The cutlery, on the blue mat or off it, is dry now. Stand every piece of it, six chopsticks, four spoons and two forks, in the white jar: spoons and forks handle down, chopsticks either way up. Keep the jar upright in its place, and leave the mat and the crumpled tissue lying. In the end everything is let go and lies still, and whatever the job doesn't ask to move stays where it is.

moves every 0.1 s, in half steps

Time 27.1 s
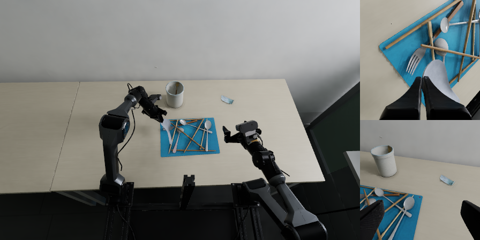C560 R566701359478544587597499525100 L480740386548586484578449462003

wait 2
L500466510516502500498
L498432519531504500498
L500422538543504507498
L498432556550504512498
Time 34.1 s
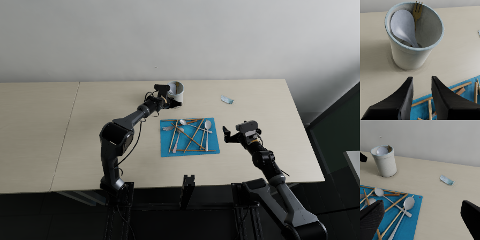C560 R566701359478544587597499525100 L493726407532575558595477477024

L527532460459474490500
L529532459458472491500
L527530458459472493500
L528530456461470494500
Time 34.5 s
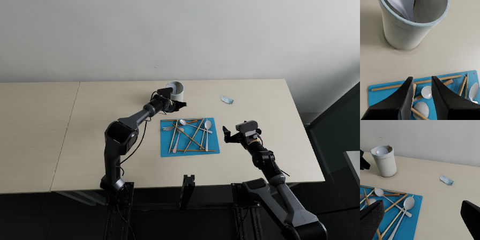C560 R566701359478544587597499525100 L499730401529584546595468497024

L527530455461468497500
L525528453461466497500
L524526452462466500500
L521526452463466504500
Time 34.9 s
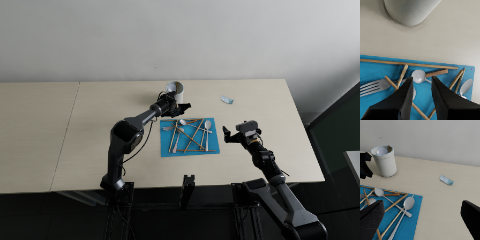C560 R566701359478544587597499525100 L503734395526590535593467517024

L521524450463464504500
L518524447464462506500
L515522447467462509500
L513522446467462512500
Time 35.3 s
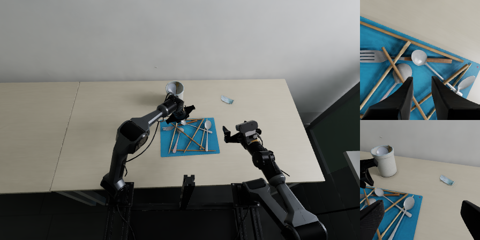C560 R566701359478544587597499525100 L508738387519596522587473541024

L512522445469460513500
L508522447469460516500
L502522450473462517500
L496516463480472515500
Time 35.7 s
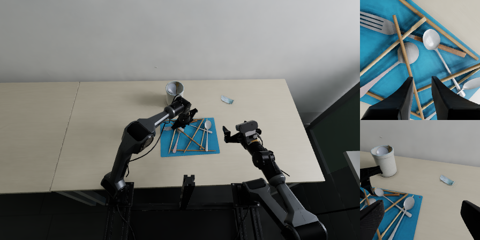C560 R566701359478544587597499525100 L512741379509599509576487563024

L495520475485478511500
L493522484490484510500
L492524488491486511500
L492522488492488509500
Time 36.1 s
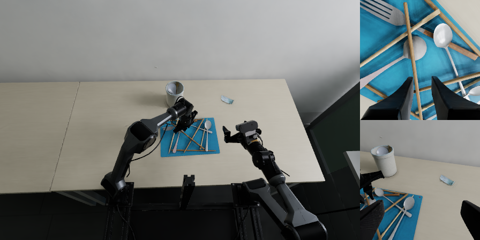C560 R566701359478544587597499525100 L512745376506600505571492570024

L492518488492488509500
L490516490492490509500
L490518490492490509500
L489516491492490509500
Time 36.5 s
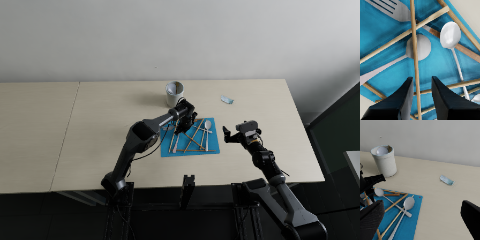C560 R566701359478544587597499525100 L512748375503600503567495574024

L491510492494494508500
L489504494496496507500
L491500495498498506500
L491500495498498506500
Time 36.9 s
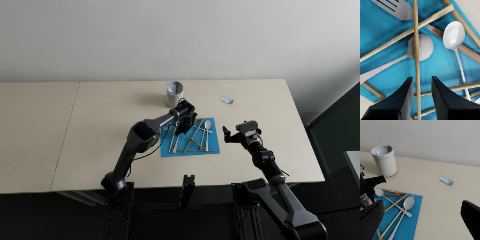C560 R566701359478544587597499525100 L513749375503600502566497575024

L491500495
L491500495
L491500495
L494500498
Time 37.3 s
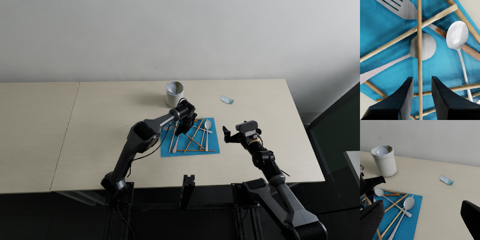C560 R566701359478544587597499525100 L512749374501600501565498576024

L494500501
hold
hold
hold
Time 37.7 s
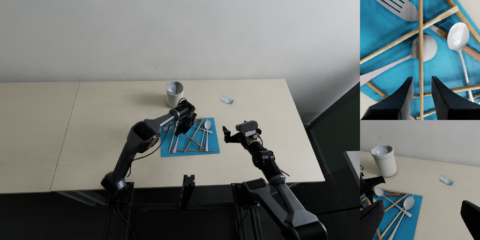C560 R566701359478544587597499525100 L511749374500600501565499576024

hold
L499514502
L497524503
L497528503
L497528503
L499526504
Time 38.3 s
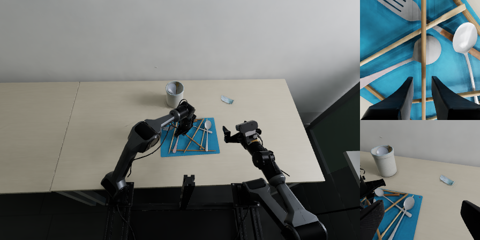C560 R566701359478544587597499525100 L511752374499600500565501576024

L499524504
L499524504
L499524504
L499522504
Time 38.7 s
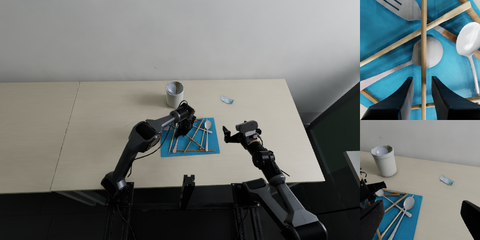C560 R566701359478544587597499525100 L511755374499600500565501576024

L499516504
L499510504
L499506504
L499504504
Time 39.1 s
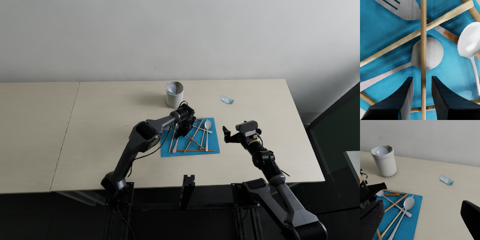C560 R566701359478544587597499525100 L511756374499600500565500576024

L499504502
hold
hold
hold
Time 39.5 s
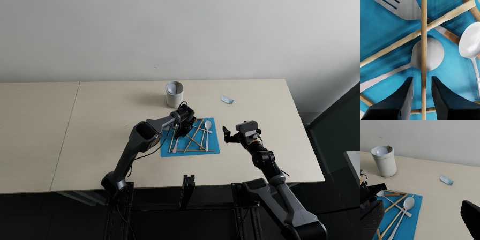C560 R566701359478544587597499525100 L511757374500600500565500576024

hold
L500498500500500500476
L500498500500500500476
L500498500500500500489
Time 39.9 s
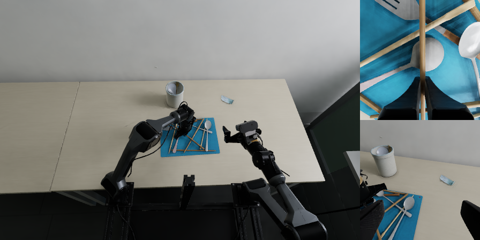C560 R566701359478544587597499525100 L511757374500600500565500576005

L500496500500500500495
L500478500500500500495
L500458500500500500495
L503416503504500495495
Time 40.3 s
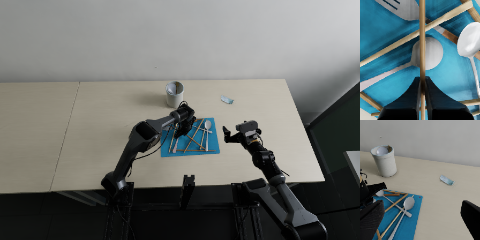C560 R566701359478544587597499525100 L511756374500600500565500576005

L503380503508500491495
L502404501506500492495
L500444500504502495495
L498480499
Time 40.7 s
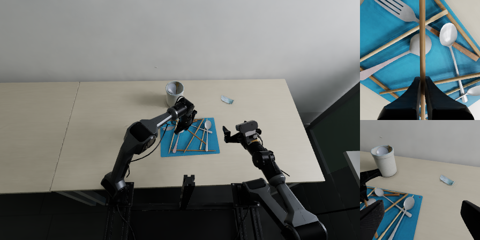C560 R566701359478544587597499525100 L512742375504600505566494575005

L497494497
L497494497
L497494497
L498494499
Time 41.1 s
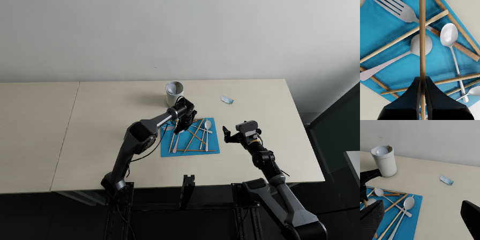C560 R566701359478544587597499525100 L512742375504600504566494575005

L500494500
L500494500
L502494501
L502496501
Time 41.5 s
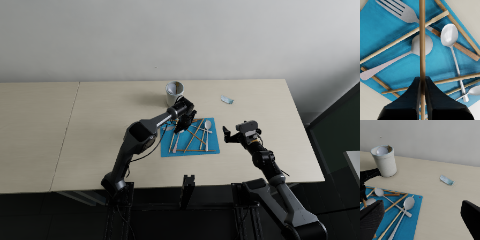C560 R566701359478544587597499525100 L511741374503600504566495575005

hold
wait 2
L501468508508510494495
L502436517517522488495
L501430537525530485495
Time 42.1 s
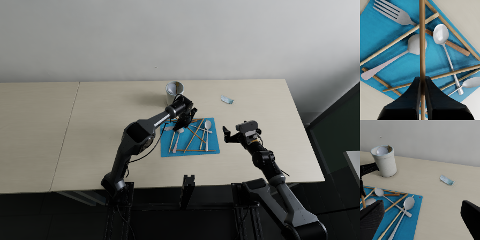C560 R566701359478544587597499525100 L511737375506600507569491571005

L499440551530532483495
L498456563531532484495
L497462567535532485495
L495462569537532486495
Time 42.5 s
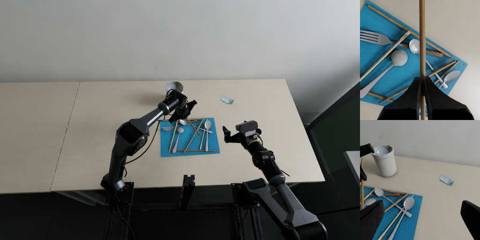C560 R566701359478544587597499525100 L510726385519596523580472553005

L494460570537530489495
L491456570540528492495
L488454568542528493495
L487450567542528496495
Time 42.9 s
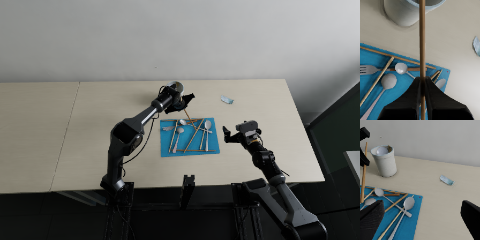C560 R566701359478544587597499525100 L508719396528588538586459532005

L484448567544526497495
L481446567544524500495
L481444564546522501495
L479442563546522504495
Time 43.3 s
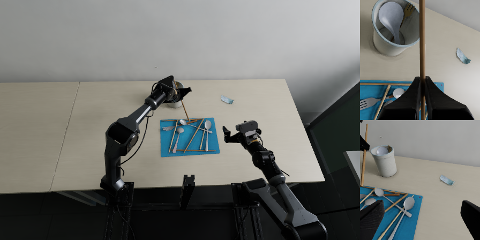C560 R566701359478544587597499525100 L504710407534578553589455510005

L476442561547520505495
L475440559548518508495
L473438558548518508495
L474438557548516511495
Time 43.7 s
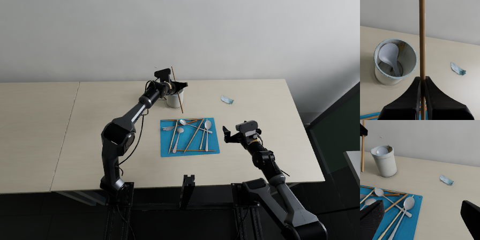C560 R566701359478544587597499525100 L499701416537565566591459490005

L473438555548514514495
L475440552548512514495
L477440553549512517495
L486446558549512517495
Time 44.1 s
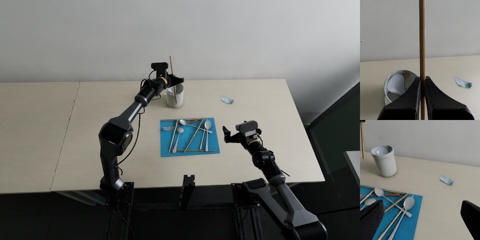C560 R566701359478544587597499525100 L495692424538551577592471474005

L495452563547512518495
L514478574544512516495
L528508580539512516495
L528520567530508511495
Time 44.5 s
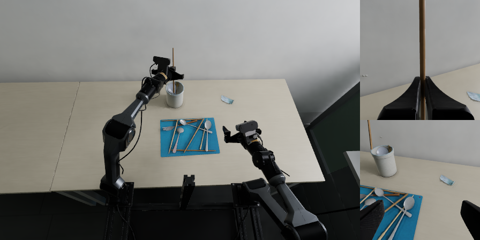C560 R566701359478544587597499525100 L497689435539537584592487463005

L520546542516504506495
L512562523510502500495
L509574515507500498495
L508590509
